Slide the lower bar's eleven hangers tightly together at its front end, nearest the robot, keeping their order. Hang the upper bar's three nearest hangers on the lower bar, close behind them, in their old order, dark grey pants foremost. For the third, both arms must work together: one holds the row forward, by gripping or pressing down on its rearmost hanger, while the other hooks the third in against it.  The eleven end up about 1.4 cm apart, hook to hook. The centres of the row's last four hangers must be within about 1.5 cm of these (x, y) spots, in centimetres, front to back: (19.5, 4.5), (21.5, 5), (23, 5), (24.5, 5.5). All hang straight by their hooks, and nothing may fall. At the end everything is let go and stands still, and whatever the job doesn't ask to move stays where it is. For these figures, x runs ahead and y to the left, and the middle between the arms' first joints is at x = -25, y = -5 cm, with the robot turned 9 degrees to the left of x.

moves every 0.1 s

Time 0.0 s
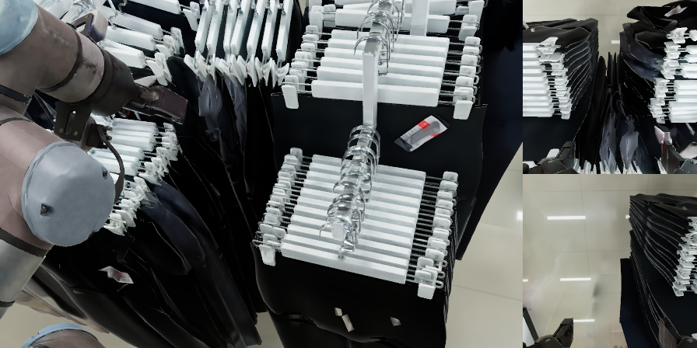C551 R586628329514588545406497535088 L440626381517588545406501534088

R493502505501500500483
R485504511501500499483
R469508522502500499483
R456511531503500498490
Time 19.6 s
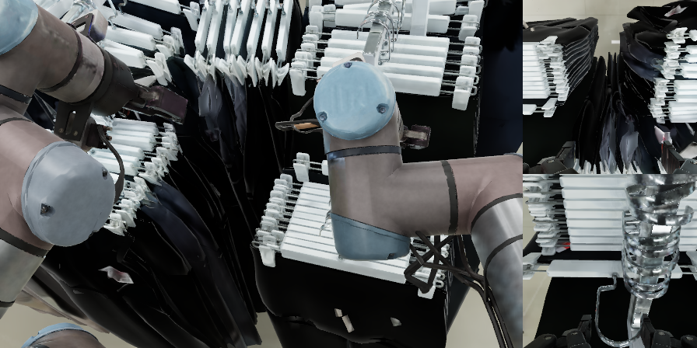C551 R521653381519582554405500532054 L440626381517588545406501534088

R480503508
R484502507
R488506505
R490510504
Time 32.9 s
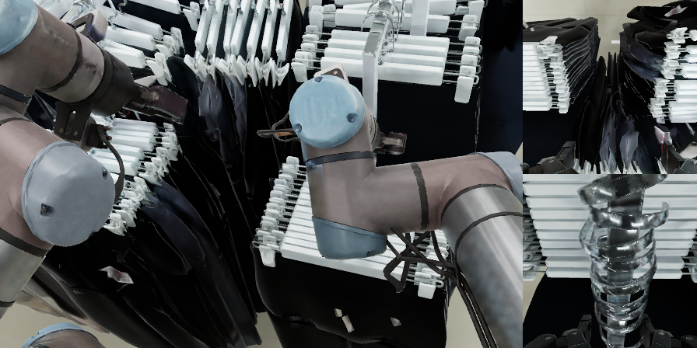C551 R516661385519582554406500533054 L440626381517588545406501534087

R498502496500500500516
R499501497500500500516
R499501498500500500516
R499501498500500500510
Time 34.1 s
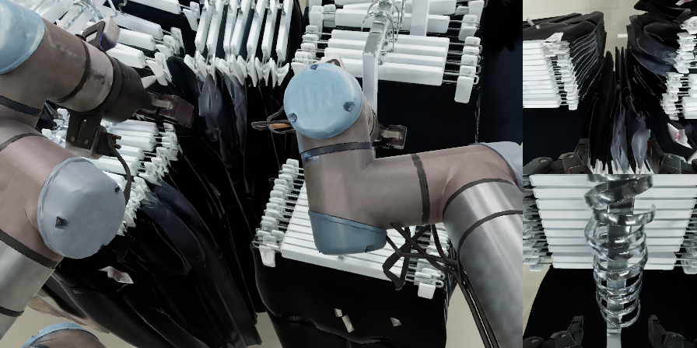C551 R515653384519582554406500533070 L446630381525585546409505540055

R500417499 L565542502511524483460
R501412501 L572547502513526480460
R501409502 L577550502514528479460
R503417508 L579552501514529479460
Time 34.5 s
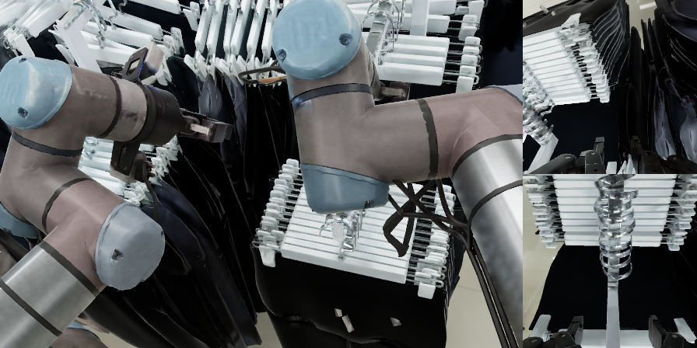C551 R515632384519582554406500533070 L463641383548574547421513559023

R505424514 L579552501514529479470
R510441527 L572548500514529479485
R514457539 L565545500513528479493
R519474552 L553541500510521484495
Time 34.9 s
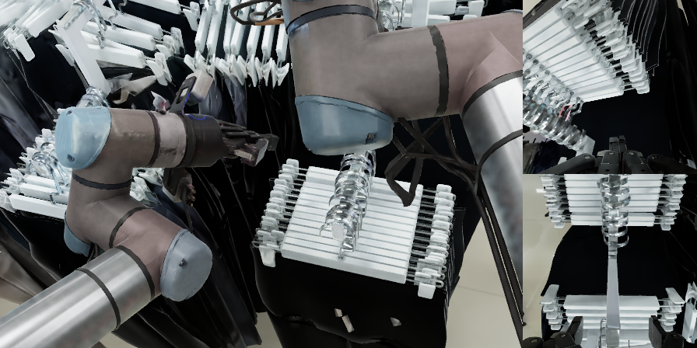C551 R517617389519582554406500533070 L481652384570559540440518578002

R523486561 L544537501507514489500
R521494557 L536536503504508494500
R519499551 L532536505502504497500
R513501536 L529536507
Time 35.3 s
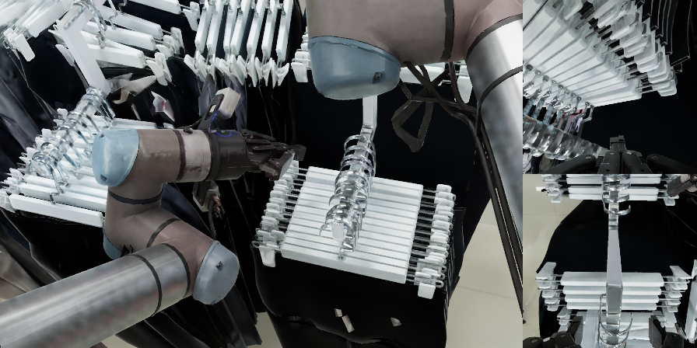C551 R521615401519582554406500533070 L490660384577552536449518584001

R509501523 L527537509
R505501513 L524534509
R503500507 L521531509
R502500504 L515523506
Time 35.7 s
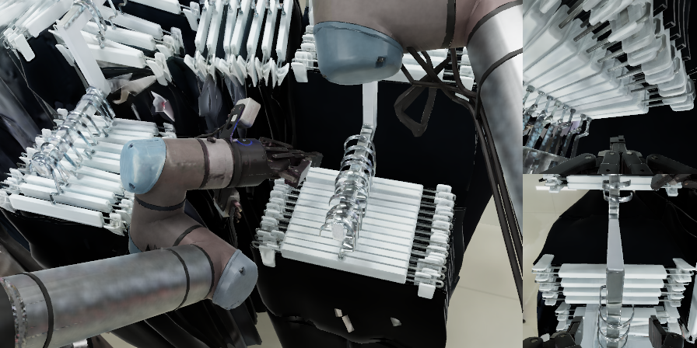C551 R523615406519582554406500533070 L497669387578552536449518584001

R501500503 L509515504
R501500502 L505509502
L502505501
L501503501
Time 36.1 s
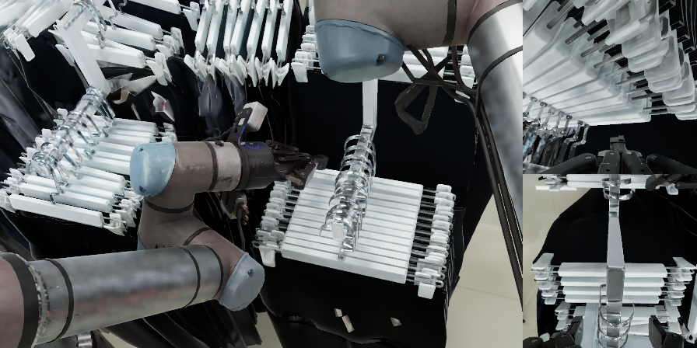C551 R523615407519582554406500533070 L498672387578552536449518584001

hold
hold
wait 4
R501505503
R502511507
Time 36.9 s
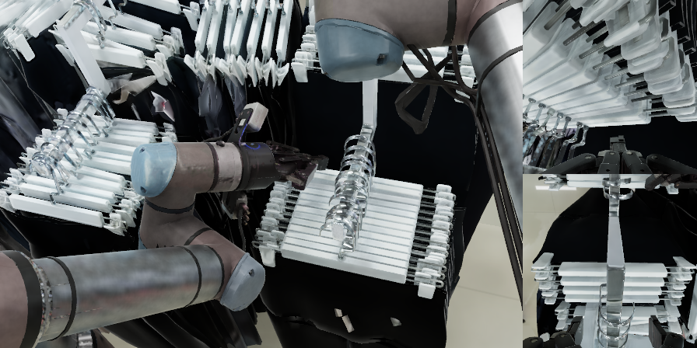C551 R523615407519582554406500533070 L498672388578552536449518584001

R504519512
R506526517
R506527517
R506526517
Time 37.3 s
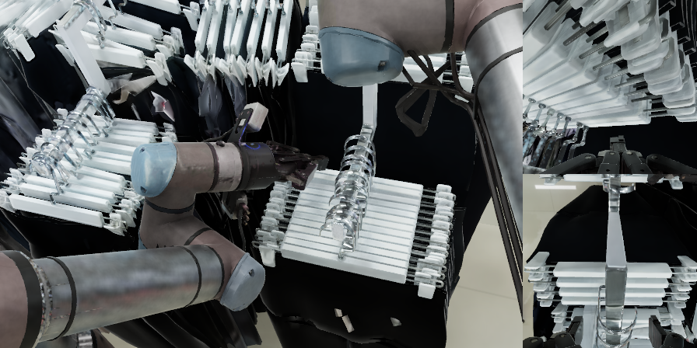C551 R524620411519582555406500533070 L498672388578552536449518584001

R505522514
R504518511
R503513507
R502508504
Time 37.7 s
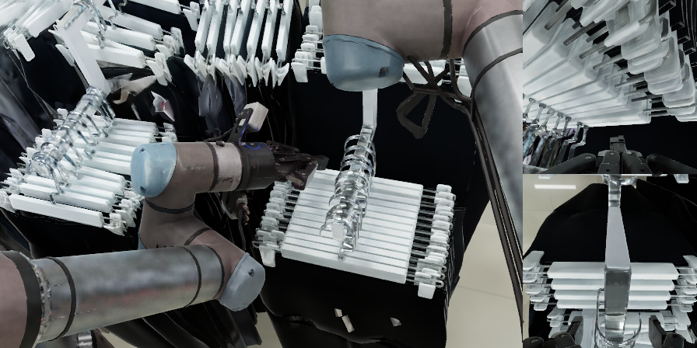C551 R525624413519582555406500533070 L498672388578552536449518584001

R501505502499500500474
R501503501499500500474
R501503501499500500474
R501502501
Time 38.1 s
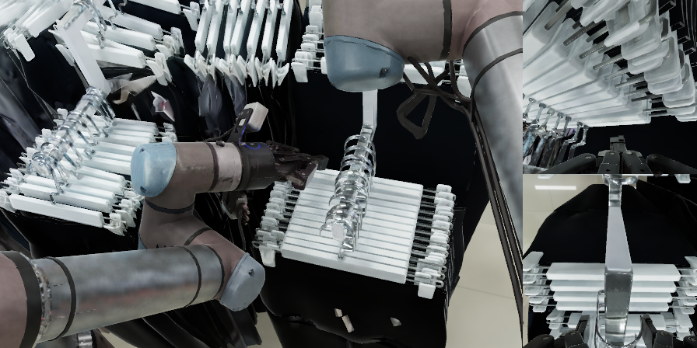C551 R525625414519582554406500533057 L498672388578552536449518584001

R501501501500500500487
R500501501500500500491
R500501500500500500491
R499500500500500500491
R500496499
R501491499
R503484498
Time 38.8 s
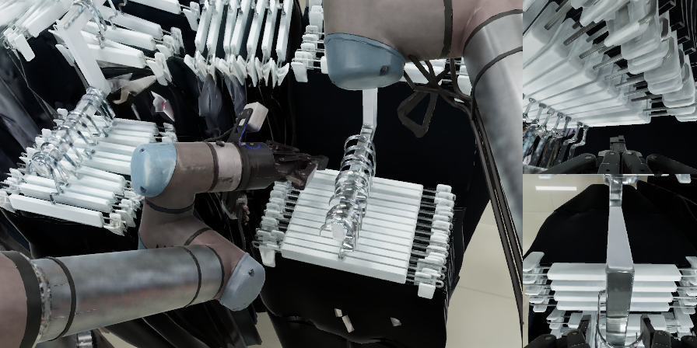C551 R526624414519582554406500533054 L498672388578552536449518584001

R505477498
R506475498
R506475497
R505479497
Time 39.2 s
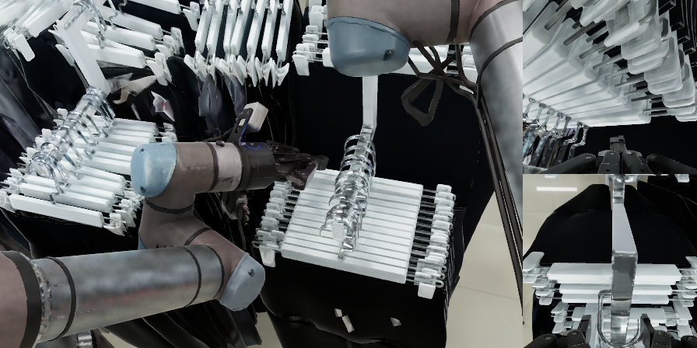C551 R527620414519582553406501533054 L498672388578552536449518584001

R505483497
R508487496
R511489495
R517490493
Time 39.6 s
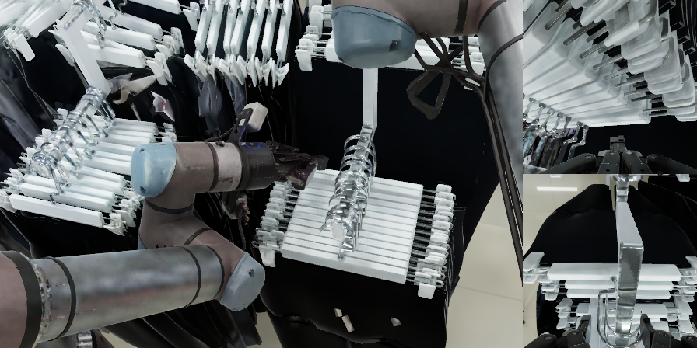C551 R529617413519582553406501533054 L498672388578552536449518584001

R523490491
R533493486
R542496481
R556498475
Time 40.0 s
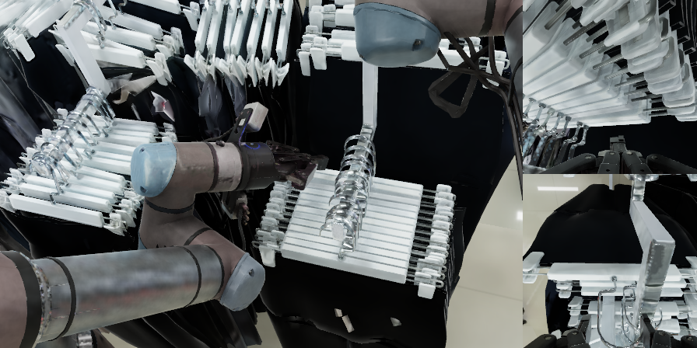C551 R534616411519582553406500533054 L498672388578552536449518584001

R568499469
R578500465 L500501500
R584501462 L500503500
R583503461 L501506501
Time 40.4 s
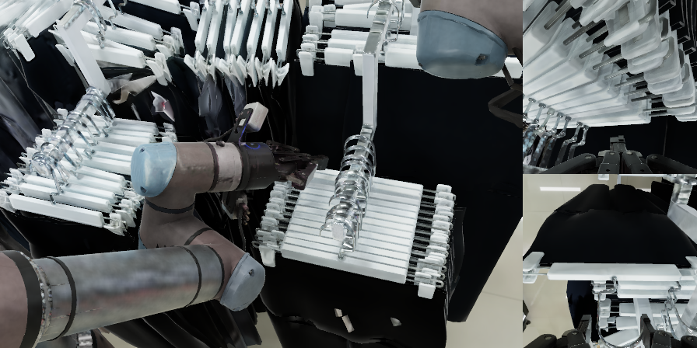C551 R551616404519582553406500533054 L498672388578552536449518584001

R581504461 L501509501
R567511462 L500510501
R554517463 L500511501
R533531461 L500510501
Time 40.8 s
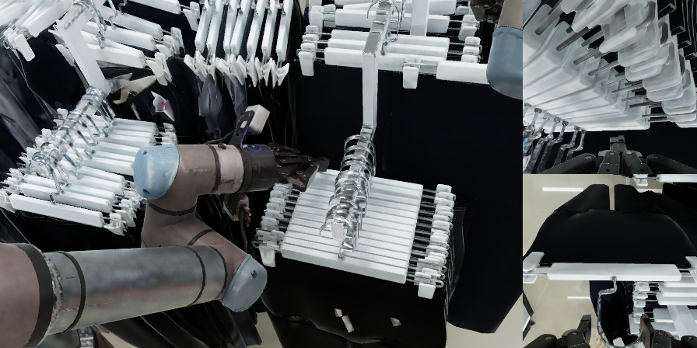C551 R571619394519582553406500533054 L499674388578551536449518584001

R516543460 L500510500
R500556457 L500508500
R489566454 L500508499
R482569455 L500506499
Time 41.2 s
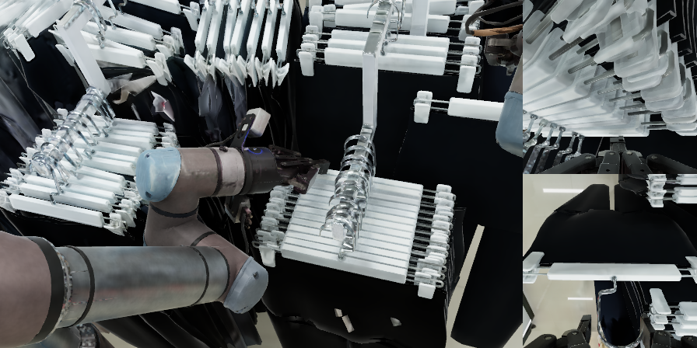C551 R574630386519582554406500533054 L499676388578551536449518584001

R478569457 L500506499
R471559466 L500505499
R465549475 L500504499
R451535490 L500503499
